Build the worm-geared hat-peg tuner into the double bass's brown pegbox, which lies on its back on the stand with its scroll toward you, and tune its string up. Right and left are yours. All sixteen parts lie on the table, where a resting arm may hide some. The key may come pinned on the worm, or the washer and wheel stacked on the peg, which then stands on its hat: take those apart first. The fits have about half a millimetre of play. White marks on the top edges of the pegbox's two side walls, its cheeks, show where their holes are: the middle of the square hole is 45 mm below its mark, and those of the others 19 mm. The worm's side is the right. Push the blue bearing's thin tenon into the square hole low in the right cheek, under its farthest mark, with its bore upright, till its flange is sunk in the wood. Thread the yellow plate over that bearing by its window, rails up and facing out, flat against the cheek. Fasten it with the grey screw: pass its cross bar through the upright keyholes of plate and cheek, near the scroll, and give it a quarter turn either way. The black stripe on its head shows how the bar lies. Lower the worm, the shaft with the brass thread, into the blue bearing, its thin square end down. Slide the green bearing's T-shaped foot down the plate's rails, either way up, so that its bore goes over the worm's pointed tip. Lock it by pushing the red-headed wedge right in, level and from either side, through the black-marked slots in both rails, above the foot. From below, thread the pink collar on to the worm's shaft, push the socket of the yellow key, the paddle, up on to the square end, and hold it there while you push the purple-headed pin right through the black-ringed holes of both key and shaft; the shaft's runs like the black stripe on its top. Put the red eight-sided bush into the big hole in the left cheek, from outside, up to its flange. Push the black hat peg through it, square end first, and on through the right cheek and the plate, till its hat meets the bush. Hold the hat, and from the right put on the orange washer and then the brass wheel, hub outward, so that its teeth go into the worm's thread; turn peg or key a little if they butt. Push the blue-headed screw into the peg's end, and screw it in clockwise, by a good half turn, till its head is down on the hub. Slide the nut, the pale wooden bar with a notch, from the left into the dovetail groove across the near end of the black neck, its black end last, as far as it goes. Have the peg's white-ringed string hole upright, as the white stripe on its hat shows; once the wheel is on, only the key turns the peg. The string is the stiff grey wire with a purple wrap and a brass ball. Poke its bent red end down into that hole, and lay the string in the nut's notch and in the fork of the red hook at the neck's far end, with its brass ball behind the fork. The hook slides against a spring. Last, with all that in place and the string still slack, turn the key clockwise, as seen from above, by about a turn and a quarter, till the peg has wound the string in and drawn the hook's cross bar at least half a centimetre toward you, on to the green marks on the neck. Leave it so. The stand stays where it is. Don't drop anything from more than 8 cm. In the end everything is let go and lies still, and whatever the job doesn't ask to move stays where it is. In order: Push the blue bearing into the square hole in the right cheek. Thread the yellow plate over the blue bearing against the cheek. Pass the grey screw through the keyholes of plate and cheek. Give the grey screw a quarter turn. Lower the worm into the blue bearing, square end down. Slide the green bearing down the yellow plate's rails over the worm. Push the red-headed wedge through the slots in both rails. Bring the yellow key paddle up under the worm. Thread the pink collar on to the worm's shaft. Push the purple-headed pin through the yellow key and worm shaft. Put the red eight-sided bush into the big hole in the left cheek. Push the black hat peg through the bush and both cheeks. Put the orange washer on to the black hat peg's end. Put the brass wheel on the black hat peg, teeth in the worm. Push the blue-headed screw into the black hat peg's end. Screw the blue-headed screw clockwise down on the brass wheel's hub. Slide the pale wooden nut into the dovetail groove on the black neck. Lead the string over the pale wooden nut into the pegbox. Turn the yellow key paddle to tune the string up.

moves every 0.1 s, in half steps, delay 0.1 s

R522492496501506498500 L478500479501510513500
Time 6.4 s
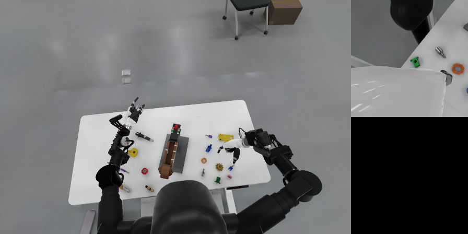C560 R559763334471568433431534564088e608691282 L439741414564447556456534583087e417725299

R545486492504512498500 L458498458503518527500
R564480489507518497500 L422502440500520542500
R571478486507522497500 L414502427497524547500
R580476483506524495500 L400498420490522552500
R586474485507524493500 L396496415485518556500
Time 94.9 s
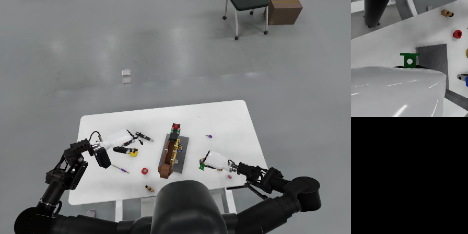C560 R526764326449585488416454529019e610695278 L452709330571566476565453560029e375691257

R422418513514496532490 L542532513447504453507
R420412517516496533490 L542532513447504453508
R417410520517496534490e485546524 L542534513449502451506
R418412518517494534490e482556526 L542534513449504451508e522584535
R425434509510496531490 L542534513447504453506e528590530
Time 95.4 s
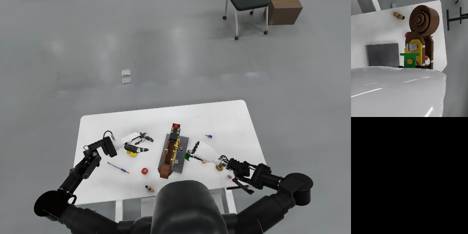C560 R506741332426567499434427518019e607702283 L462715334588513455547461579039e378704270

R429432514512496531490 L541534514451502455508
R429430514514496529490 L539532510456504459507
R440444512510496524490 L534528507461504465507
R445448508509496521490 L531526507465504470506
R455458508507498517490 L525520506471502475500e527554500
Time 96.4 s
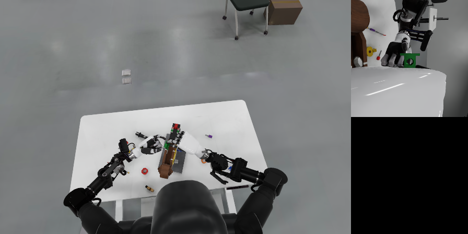C560 R484718337408539504461408503019e595721293 L474723338577448462536486592048e389728275

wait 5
L511490495
L522482489
L525480486
L522482489
L517486493
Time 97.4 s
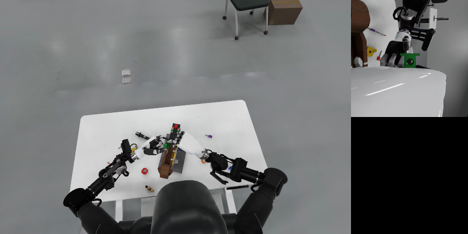C560 R484718337408539504461408503019e595722293 L478720336576447463536487592049e389728275

L515488493
L508492496
L501496498
L499498502500500500460
L499500502500500500460
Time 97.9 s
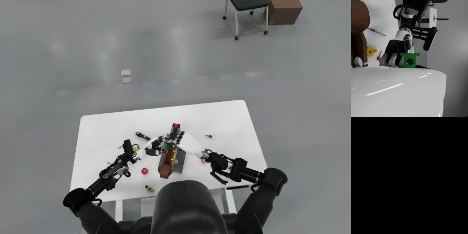C560 R484718337408539504461408503019e595722293 L480718335576447462536486592041e389728275

L500500500500500500471
L500500500500500500471
L502498501500500500471
L502498501
L500500500
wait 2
R500500500500500500521
R500500500500500500521
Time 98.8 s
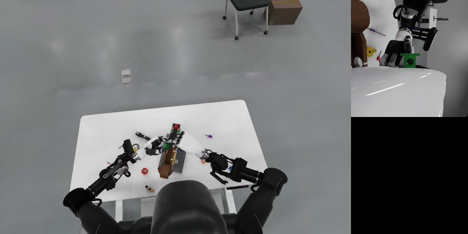C560 R484718337408539504461408503019e595722293 L480718335576447462536486592033e389728275

R500500500500500500513
R500500500500500500505
hold
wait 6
R518492498
R537484497
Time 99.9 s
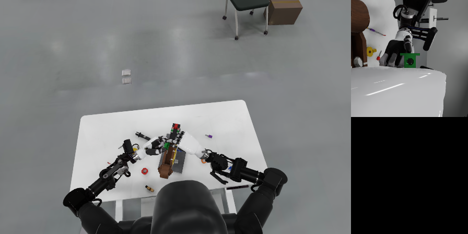C560 R485718337408539504461408503031e595721292 L480718335576447462536486592033e389728275

R547482496
R547484496e530500460
R528492498e517512468
R510516497
R500506497
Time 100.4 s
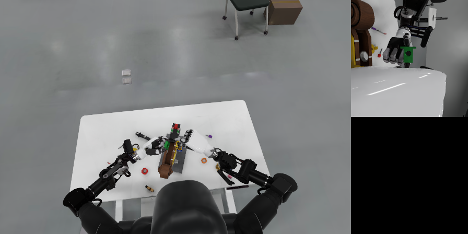C560 R493713337408539504461408503031e601719287 L480718335576447462536486592033e389728275

hold
hold
R496504502487498501500 L498482503512502511490
R494506505473498503500 L495464507525504523490
R491504506467496506500 L491456509539504532490
R491504506462496505500e493524493 L490460510545504537490
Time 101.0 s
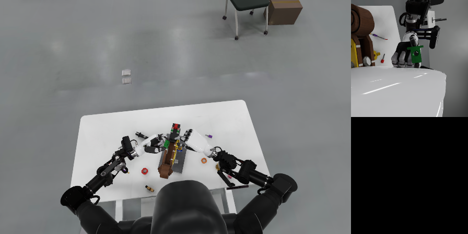C560 R493715338407538498463409516031e601720286 L480714335580460455540480589033e388723277

R488504506459496506500e493528493 L488466514547506541490
R487518505451496507500 L488470514550506543490
R487512508451496507500 L488476514552504544490
R487506508451496507500 L488480514550506543490
R486504510453496508500 L489484512550506540490
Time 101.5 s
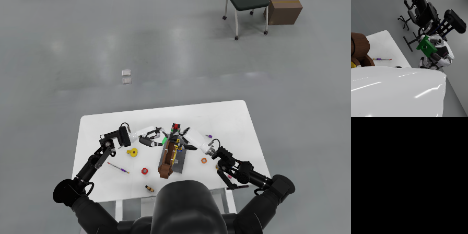C560 R490717341406527481467421552031e599723286 L478709338582516444557462573033e387710282

R486504510453496508500 L491486513552506541490
R486506510453496508500 L490494510552506541490
R488506511453496508500 L490496510552508541490
R488506511454496507500 L491504509549508542490
R489504512459496506500 L493510507549508542490
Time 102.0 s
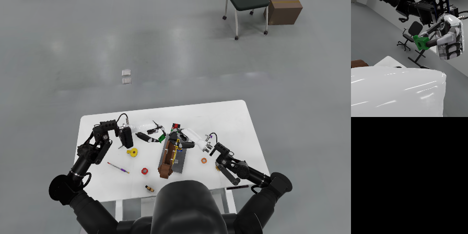C560 R487720344405508470470451582031e597723289 L475710341561568460577460550033e388700286

R490502510464496506496 L493516507547508538490
R490502510465498505500 L494518505542506534490
R490502507470498504500 L495524504535506530490
R490502507473498503500 L494528505533504526490
R493502507476498503500 L494530505527502521490
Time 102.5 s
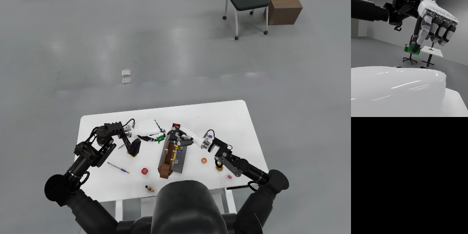C560 R485721346406493467469479593031e594723292 L473716343533594488591472532033e388693285

R494500505480498503500 L495530504522502518490e496488492
R497498505490500503500 L498518503512500511490
L498502503
L498496503
hold
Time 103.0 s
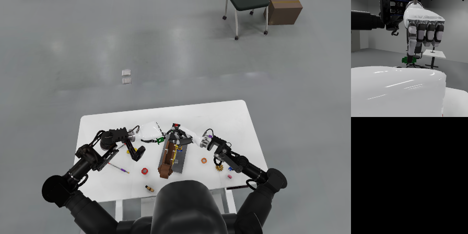C560 R484721347406488468469490594031e593723294 L472721343523597499594478527033e387692284

hold
hold
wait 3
R486498495500496500500
R471496492501494498500
R465496487
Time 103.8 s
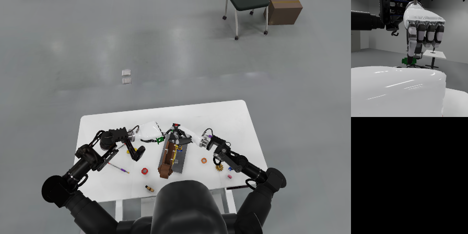C560 R483721347406488467468489594031e592723294 L472721343523597500594478528033e387692284

R466494489
R472496488
R478498489
R489500492
R496500495
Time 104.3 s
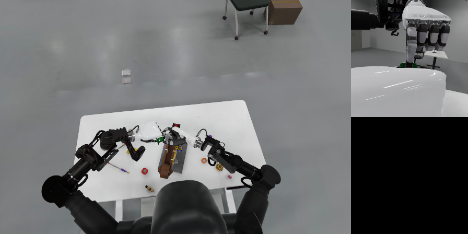C560 R477720345407488466467489594031e588724298 L472721343523597500594478528033e387692284

R500500497500500500470
R500500497500500500470
R498500499500500500485
R498502499500500500485
R500500497500498500485
R501500498
hold
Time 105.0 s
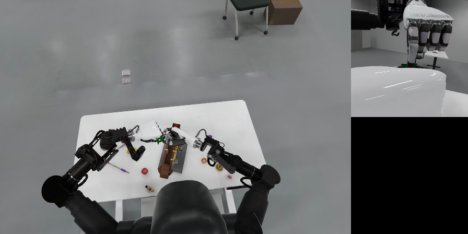C560 R476720345407488466467489594019e588724298 L472720343523597500593478528033e387692284

hold
hold
L500500500498502499521
L500500500498502499521
L502500501500500500516
L503500500500500500505
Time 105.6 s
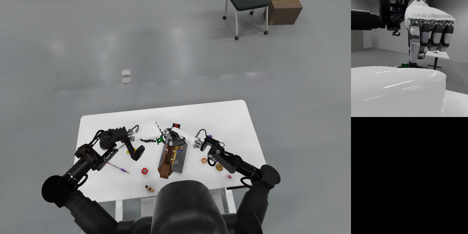C560 R476720345407488465466489593019e588724298 L472720343523597499594478527044e387692284

hold
hold
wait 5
L494482501
L490462500
L488450499
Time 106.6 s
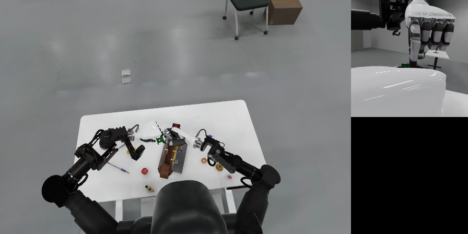C560 R476720345407488465466489593019e588724298 L472720344523597499594478528046e387691284

L487448498
L492468497
L498488499
hold
hold
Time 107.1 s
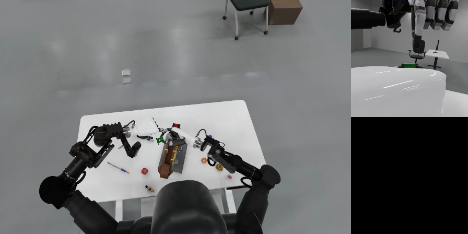C560 R476720345407488465466489593019e588724298 L470711344523597500593478528046e387688284

hold
hold
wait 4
R514480500497512505490 L487490491506498502500
R530460502496522509490 L472480480513496502500
R551480497492530514490 L461470475518494503500
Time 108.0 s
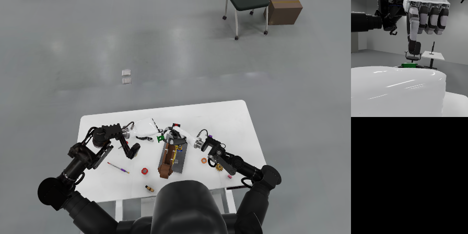C560 R478716346405485471472489595019e589725296 L468710342522597502594478527046e386687281

R567504498489540519490 L455470473517494504500
R573546497485542521490 L452468474519492504500
R569572495485542521490 L452466471519492504500
R555588495487534515490 L452468471519492504500
R539584493489524512490 L452468471519494504500
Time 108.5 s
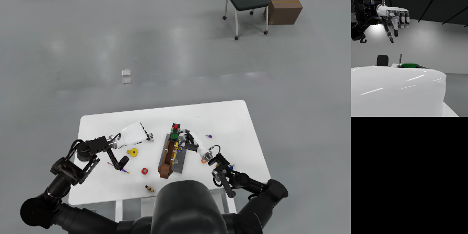C560 R495722346406468507509494599019e595733282 L457701334519596519593476528046e378685266

R527574497490516510490e484560430 L458472470517494504500
R520568497493510507490e477556432 L460474474515494503500
R507548493492506504490 L477486484509496501500
R501520496494502501490 L491496496
hold
